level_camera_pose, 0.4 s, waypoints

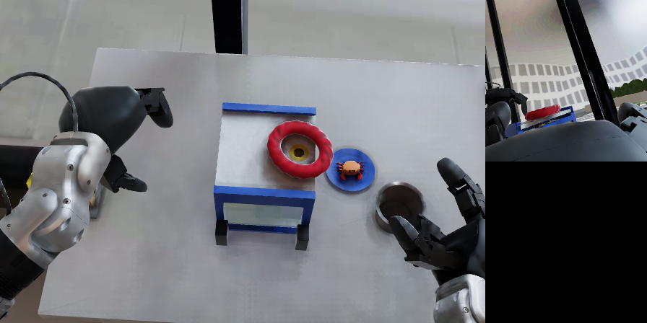R 207 612 304, -57 -48 67, 62 28 73, 104, tips -25 21 126, -26 144 120, -50 42 51. L -108 605 350, 31 95 8, 33 -19 93, 69, tips 0 35 123, 3 117 126, 41 35 57. Camera 773, -1 87 49, 100 1 0
R552653326443452567562528573104t500500500i500500500m500500500 L473651337531595508533481593069t500500500i500500500m500500500

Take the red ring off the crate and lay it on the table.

L489649338516598507555485582082t501497500i501503500
